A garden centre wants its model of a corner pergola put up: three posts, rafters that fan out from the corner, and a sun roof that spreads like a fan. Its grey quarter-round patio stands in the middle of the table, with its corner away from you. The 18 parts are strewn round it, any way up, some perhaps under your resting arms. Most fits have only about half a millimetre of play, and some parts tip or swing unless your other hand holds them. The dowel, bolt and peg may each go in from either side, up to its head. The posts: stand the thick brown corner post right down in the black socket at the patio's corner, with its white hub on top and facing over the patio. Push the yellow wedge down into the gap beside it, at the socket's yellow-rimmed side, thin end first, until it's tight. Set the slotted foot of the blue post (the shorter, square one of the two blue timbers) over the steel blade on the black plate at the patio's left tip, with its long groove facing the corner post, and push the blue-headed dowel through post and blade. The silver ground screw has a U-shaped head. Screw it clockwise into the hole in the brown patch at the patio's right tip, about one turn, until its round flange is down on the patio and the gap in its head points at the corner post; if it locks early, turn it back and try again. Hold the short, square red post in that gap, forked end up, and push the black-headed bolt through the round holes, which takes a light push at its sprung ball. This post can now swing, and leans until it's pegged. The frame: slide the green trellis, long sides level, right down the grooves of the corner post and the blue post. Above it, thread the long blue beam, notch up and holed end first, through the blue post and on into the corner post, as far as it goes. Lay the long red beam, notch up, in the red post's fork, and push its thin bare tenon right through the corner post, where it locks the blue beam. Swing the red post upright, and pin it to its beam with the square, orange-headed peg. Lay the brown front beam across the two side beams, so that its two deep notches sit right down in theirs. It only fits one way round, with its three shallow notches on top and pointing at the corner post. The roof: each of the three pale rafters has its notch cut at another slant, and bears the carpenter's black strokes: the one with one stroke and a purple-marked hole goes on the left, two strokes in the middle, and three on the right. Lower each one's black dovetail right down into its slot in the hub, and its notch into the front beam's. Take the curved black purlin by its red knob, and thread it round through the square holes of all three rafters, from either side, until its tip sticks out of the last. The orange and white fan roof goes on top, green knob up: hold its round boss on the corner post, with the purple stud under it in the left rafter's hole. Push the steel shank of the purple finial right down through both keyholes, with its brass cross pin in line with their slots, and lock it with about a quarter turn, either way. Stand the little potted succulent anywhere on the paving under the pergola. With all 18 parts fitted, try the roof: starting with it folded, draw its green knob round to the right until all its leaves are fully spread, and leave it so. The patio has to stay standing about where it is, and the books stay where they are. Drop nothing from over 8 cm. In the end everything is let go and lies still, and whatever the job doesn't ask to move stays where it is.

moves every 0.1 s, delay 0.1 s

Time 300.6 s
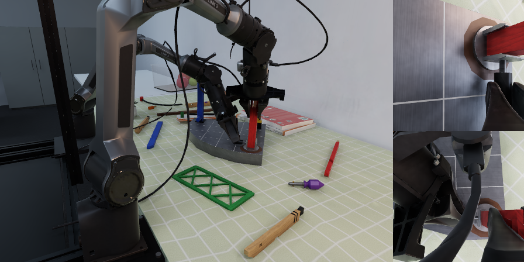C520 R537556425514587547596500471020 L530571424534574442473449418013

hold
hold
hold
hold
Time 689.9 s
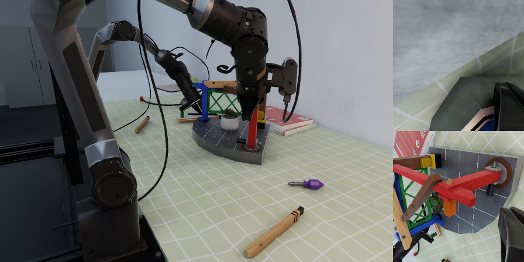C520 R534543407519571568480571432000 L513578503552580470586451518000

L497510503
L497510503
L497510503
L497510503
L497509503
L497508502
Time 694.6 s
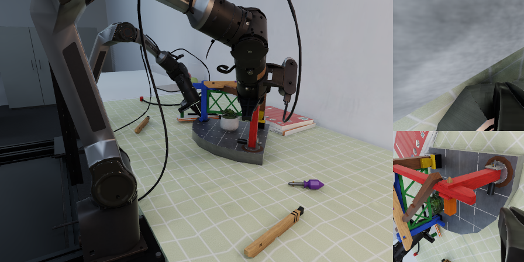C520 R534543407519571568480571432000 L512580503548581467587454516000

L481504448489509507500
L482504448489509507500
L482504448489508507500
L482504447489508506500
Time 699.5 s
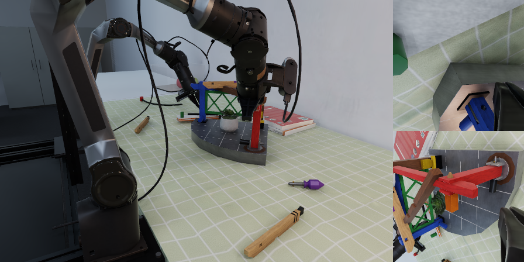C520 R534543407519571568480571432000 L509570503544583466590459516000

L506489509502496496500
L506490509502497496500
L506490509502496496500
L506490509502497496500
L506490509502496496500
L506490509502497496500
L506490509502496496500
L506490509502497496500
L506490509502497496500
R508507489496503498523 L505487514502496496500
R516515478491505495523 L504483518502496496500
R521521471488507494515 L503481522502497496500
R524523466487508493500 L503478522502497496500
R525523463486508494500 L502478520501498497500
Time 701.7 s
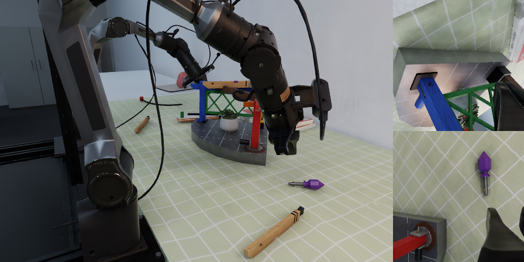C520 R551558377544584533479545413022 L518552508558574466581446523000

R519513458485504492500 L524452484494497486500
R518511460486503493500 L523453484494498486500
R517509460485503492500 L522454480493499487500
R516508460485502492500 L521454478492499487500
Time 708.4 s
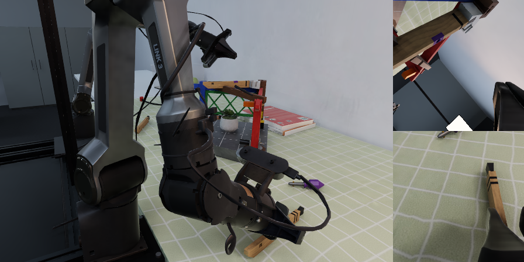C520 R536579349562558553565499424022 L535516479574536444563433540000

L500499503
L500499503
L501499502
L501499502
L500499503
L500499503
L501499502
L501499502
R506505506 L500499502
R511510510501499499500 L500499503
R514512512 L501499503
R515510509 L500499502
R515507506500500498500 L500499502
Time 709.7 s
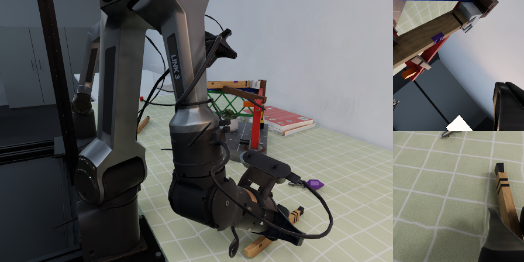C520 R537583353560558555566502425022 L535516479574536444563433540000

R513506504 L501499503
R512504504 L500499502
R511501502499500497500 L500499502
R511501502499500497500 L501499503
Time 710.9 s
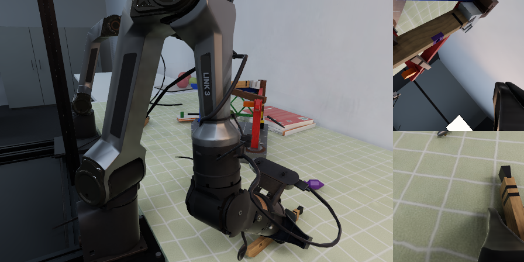C520 R542587356560558555566503425022 L535516479574536444563433540000

R505497500499499497500 L501499502
R506497499499500497500 L500499502
R506497499 L500499502
R505497500 L501499502
R505497500 L501499503
R505497500 L500499502
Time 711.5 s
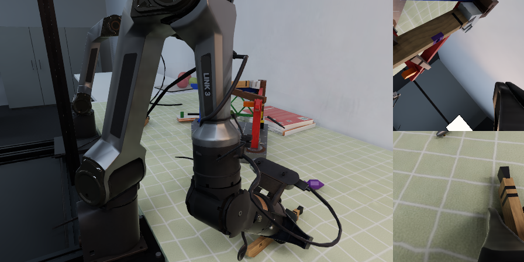C520 R542587356561558555565503424022 L535516479574536444563433540000

R504497500 L500499502
R504497500 L501499503
R504497500 L501499502
R504497500 L500499502
R504497500 L500499503
R504498500 L501499503
R504498500 L501499502
R503498500 L500499502
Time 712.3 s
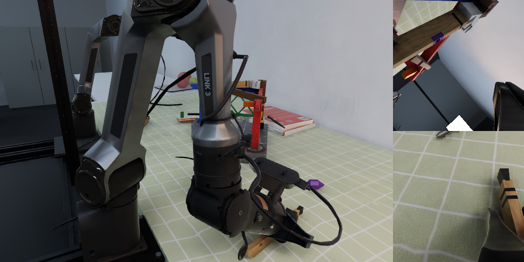C520 R543587356561557555566502425022 L535516479574536444563433540000

R502499499 L500499502
R502499499 L501499502
R502499499 L501499502
R502499499 L500499502
R502499499 L500499502
R502499499 L501499503
L501499503
L500499502
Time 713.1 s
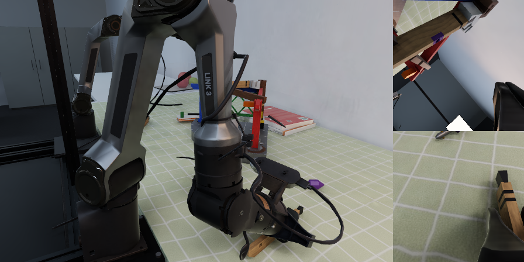C520 R543587356562557555566501425022 L535516479574536444563433540000

R500500500500500500477 L501499502
R500500500500500500477 L501499502
R500500500500500500491 L500499503
R500500500500500500492 L500499502
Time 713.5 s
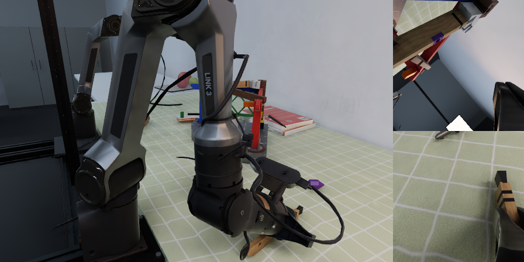C520 R543586356562557555566501425008 L535516479574536444563433540000

R500500500500500500492 L501499502
R500500500500500500492 L501499502
L500499502
L500499503
L501499502
L501499502
L500499502
L500499502
L501499502
L501499503
L501499502
L500499502
L500499502
L501499502
L501499503
R500485500 L492499507507499499500
R500470499 L483499513514499498500
R512470505497499499492 L479500515517499498500
R523478511494498499492 L480502515516499499500
R532485515492498499492 L482504513515499499500
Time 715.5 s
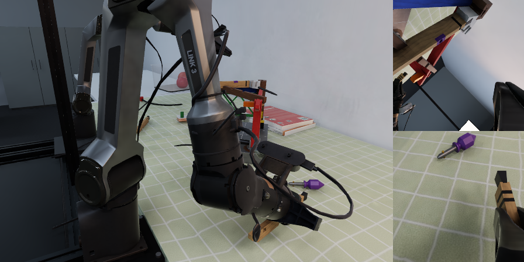C520 R546578357562556555567499426009 L530514481575540448561427531000

R525490510494500499492 L488505510511499500500
R523488512496502498492 L488505510511499500500
R524484516496502497492 L486504511511499500500
R528480521496501496492 L484504512513499500500
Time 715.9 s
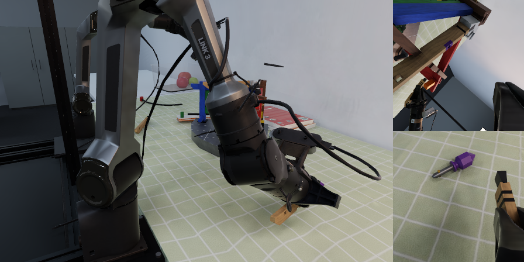C520 R554575363561558554570493429009 L525514483575545453560423522000

R522484514497502497492 L488504510510499500500
R519482515498502497492 L487504510511499500500
R519479520499502497492 L485505511512500500500
R521475525500502496492 L483505513514500500500
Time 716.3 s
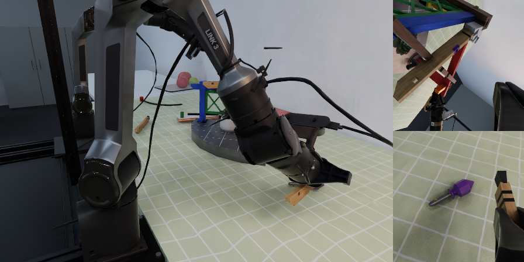C520 R561570370563557553570488430009 L521513485576550457559421513000

R516480518500502497492 L487504511511499500500
R514480518500502497492 L487505511511499500500
R514477522501502497492 L485505511511499501500
R515472527502502496492 L482505513513500501500
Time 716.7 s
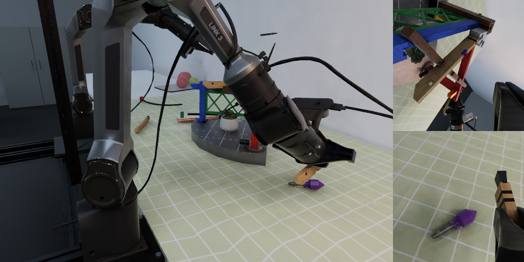C520 R566564378564555554571485431009 L516513486576554463559419502000

R512478519502503497492 L487505511510500501500
R510477520502503497492 L493505508507499500500
R509475523502503497492 L497505505503499501500
R509471529503502497492 L498504504
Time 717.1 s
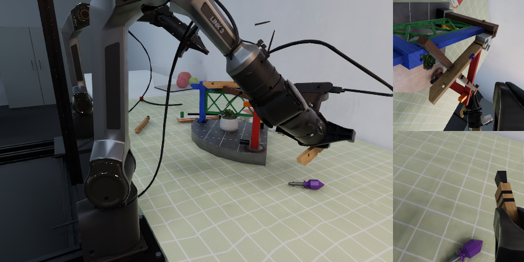C520 R570559385566552555571484431009 L512513488576557467558419495000

R507476520502502497492 L499503504
R505476521503503498492 L499503504
R505475524503503498492 L499503504
R505470530504503498492 L499503504
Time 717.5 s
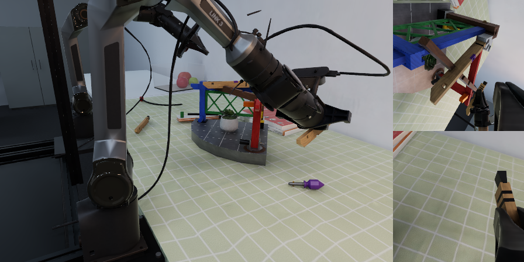C520 R572552396567548557570484431009 L512514488575557467559419494000

R504476521504503498492 L499503504
R502476521504503499492 L499503503
R501476524504504499492 L500502503
R501472531504504499492 L500501502
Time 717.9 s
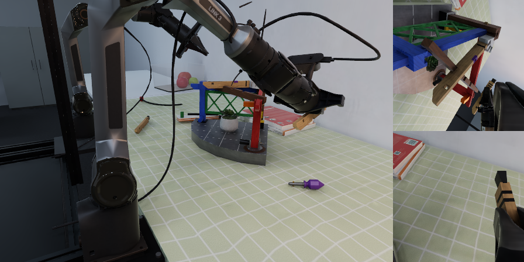C520 R573545406568545558570485430009 L512514489575558468559420494000

R501477521503504499492
R500479522503504500492
R499480525503505501492
R497477532504505501492
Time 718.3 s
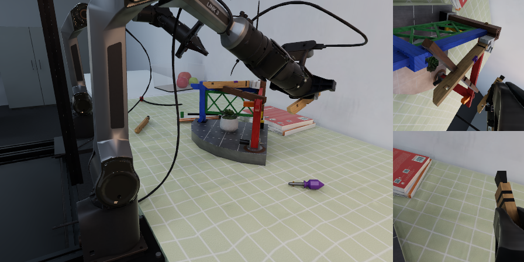C520 R573538416569542559569487429009 L512514489575558468559420494000

R498484522503504501492
R497489523502505502492
R497491526502506504492
R495489532502507504492
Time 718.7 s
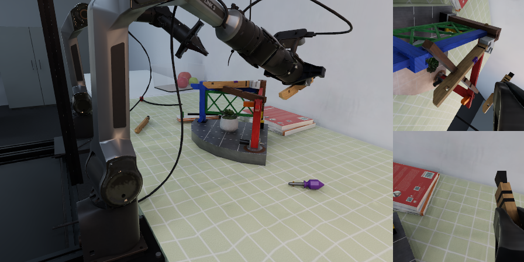C520 R571532426570540559567489427009 L512514489575558468559420494000

R495492523501505503492
R492494522501506504492
R490495525500507504492
R487494531500508505492
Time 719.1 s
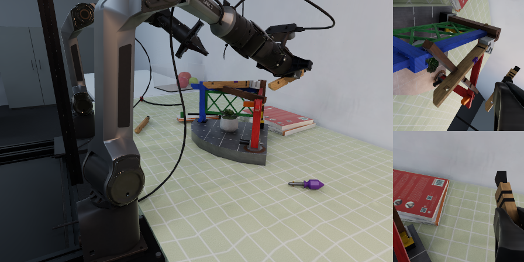C520 R568530437571542557565493424009 L512514489575558468559420494000

R491496522499506503492
R488498520499506504492
R484500521499508505492
R479500526499509506492
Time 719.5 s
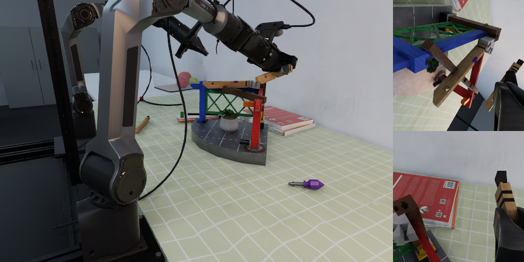C520 R564529447572545554562495422009 L512514489575558468559420494000

R484499518499507504492
R482500516499506505492
R478501516498507505492
R472502520498508506492
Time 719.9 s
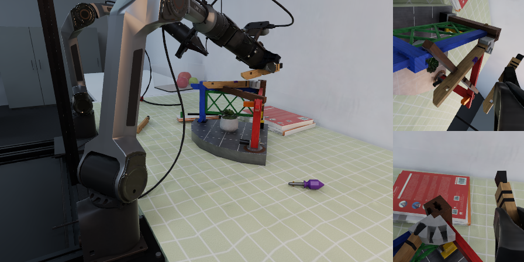C520 R557529456572549550558497419009 L512514489575558468559420494000

R479502513498506505492
R479502510499506505492
R480502506498506504492
R479502506498506504492
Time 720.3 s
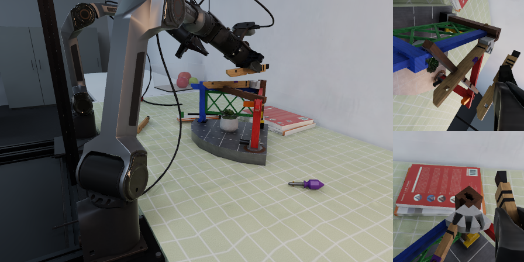C520 R548530463571553546555499417009 L512514489575558468559420494000

R480501506498506504492
R484501505499505503492
R490501501499505502492
R496504498499504501492
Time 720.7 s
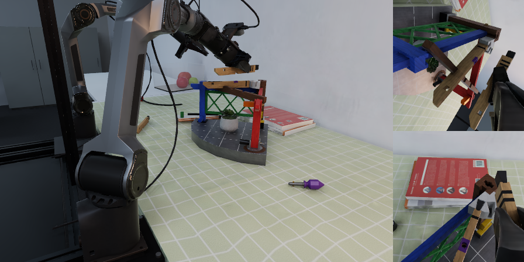C520 R540531467570556544553499415009 L512514489575558468559420494000

R499506496499503501492
R500507496
R500509496
R500510497
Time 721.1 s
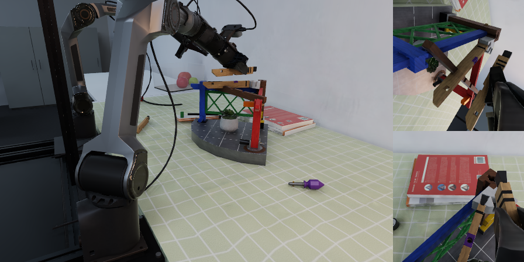C520 R539532467570557543552501414009 L512514489575558468559420494000

R500510498
R500507498
R500504498
R500502498
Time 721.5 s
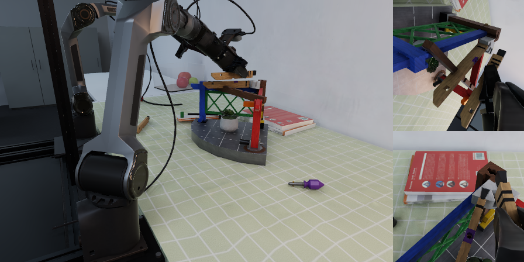C520 R539535467570558542551500414009 L512514489575558468559420494000

R501501498
R501501498
R501501497
R501501497
R501501497
R501500498
R501500498
R501500498
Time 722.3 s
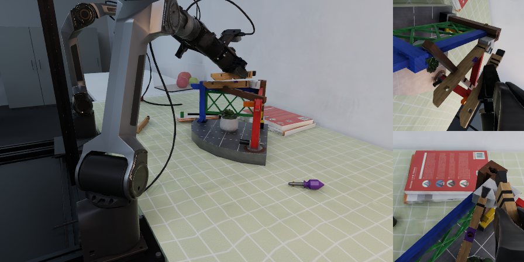C520 R539535467570558542551500414009 L512514489575558468559420494000

R501500498
R501500498
R501501498
R501502498
R501503498
R501504498500501499492
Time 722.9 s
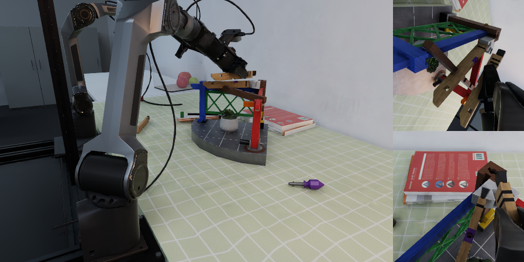C520 R539535467571557541551500414009 L512514489575558468559420494000

R501505499
R500503499
hold
hold
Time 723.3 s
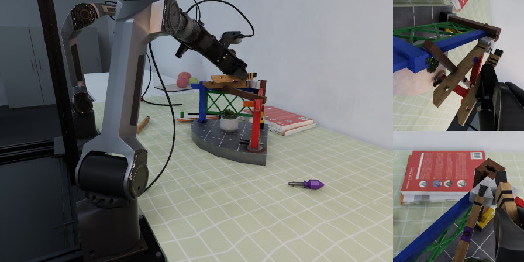C520 R539536466571557541550499413009 L512514489575558468559420494000

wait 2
R500501500
R500503500
R500504500
R500504500
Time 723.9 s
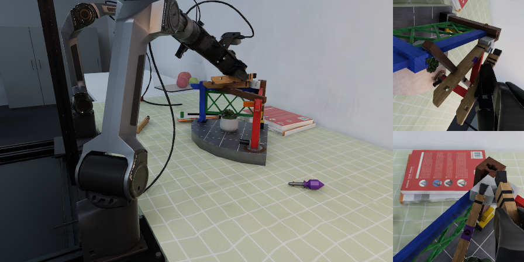C520 R539537466571557541550499413009 L512514489575558468559420494000

R500504501
R500504501
R500505500
R500506500
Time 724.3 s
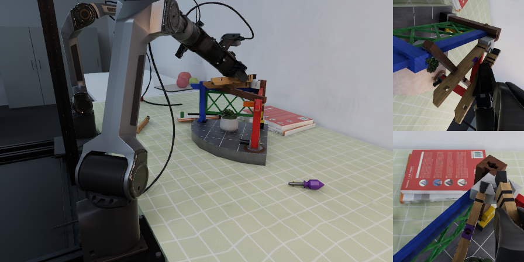C520 R539538467572556541550500413009 L512514489575558468559420494000

R500507500
R500506500
R500506500
R500506501
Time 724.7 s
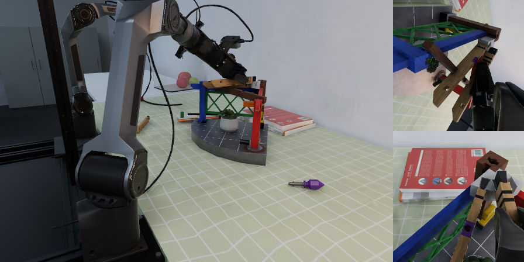C520 R539539466572556541550499413009 L512514489575558468559420494000

R501505501
R500504500
R500502500
hold
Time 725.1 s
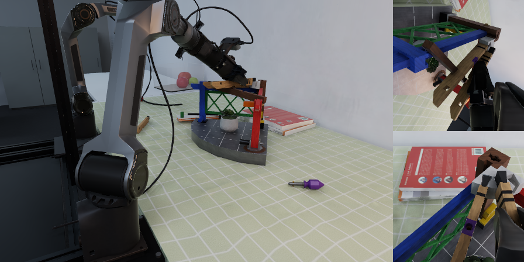C520 R539541467572557541550499414009 L512514489575558468559420494000

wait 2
R501502500
R501504500
R501505500
R501506500
R501506500
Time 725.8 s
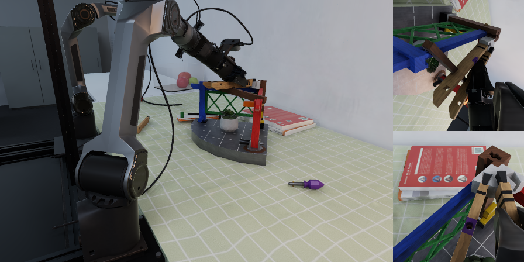C520 R539542467572557541550499414008 L512514489575558468559420494000

R500506500
R501506500
R501506500
R500505500
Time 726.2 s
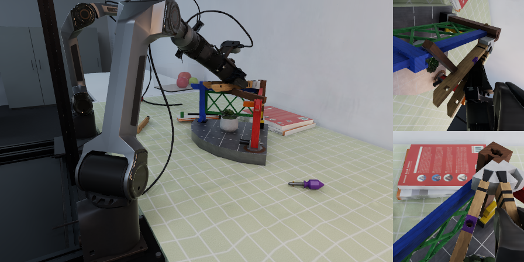C520 R539543467572556541550499413009 L512514489575558468559420494000

R500504500
R500504500
R500503500
R500503500
